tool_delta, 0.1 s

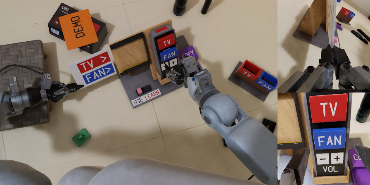R 127 997 373, -34 59 73, 90 0 43, 72. L -213 1064 298, 93 24 29, 38 -50 -78, 3. Camera 1190, 0 97 25, 100 0 0

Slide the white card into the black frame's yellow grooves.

R500500500500500500499 L504505516499500500497
